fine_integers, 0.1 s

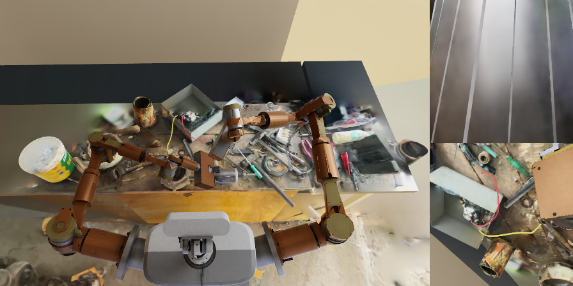R 382 -67 324, 41 17 -90, -83 47 -29, 84. L 322 -76 102, 2 -67 -74, -100 -3 1, 69. Camera -122 -41 1217, 49 -1 -87, -2 -100 0
38244,-6730,32412,-14134,22856,-967,8392,32223,-7648,10157,18254,-17574,7000,6855

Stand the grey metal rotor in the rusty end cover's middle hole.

38253,-6727,32416,-14135,22851,-970,8400,32306,-7952,11348,17879,-17461,7458,2768
